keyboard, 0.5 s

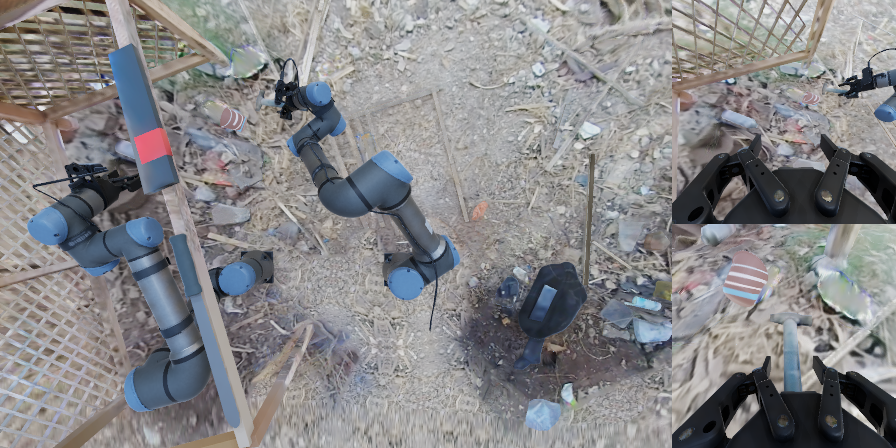R -386 1318 375, -66 74 12, 17 0 99, 65. L -731 910 72, -1 88 48, 100 1 1, 88. Camera 1341, -12 99 -8, 99 12 0

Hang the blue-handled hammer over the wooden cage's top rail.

R> f4
